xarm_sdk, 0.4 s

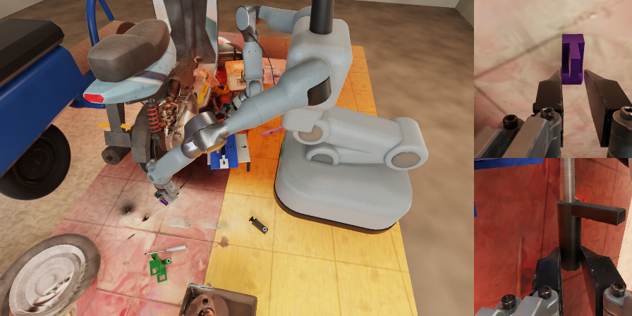R 462 -185 173, 73 21 -65, 61 21 76, 15. L 579 359 62, 23 -11 -97, 40 92 -1, 17. Camera 63 880 1126, 16 -63 -76, -97 -25 0
right.set_servo_cartesian([461.8, -184.8, 173.1, 130.3, 1.6, 107.2])
right.set_gripper_position(124)
left.set_servo_cartesian([578.6, 358.8, 62.5, -179.5, 14.6, 156.7])
left.set_gripper_position(142)

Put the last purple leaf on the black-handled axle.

right.set_servo_cartesian([461.9, -184.9, 173.1, 130.3, 1.7, 107.1])
right.set_gripper_position(0)
left.set_servo_cartesian([583.0, 361.0, 44.6, -179.8, 14.6, 156.8])
left.set_gripper_position(146)
